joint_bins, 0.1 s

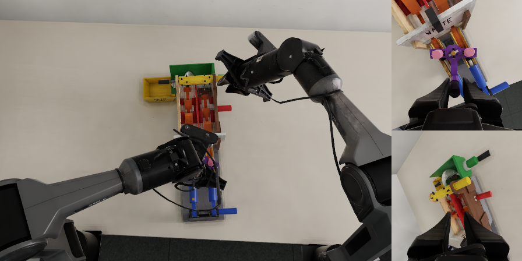R joints 21 106 -89 33 56 30, 388 -38 192, 19 54 -82, -34 -75 -57, 21. L joints -63 92 -63 6 59 -42, 172 31 136, 14 -7 -99, -36 -93 1, 21. Camera -3 12 840, 38 3 -93, 5 -100 -1

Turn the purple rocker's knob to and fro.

128 128 128 128 128 128 55 128 128 128 128 128 128 54
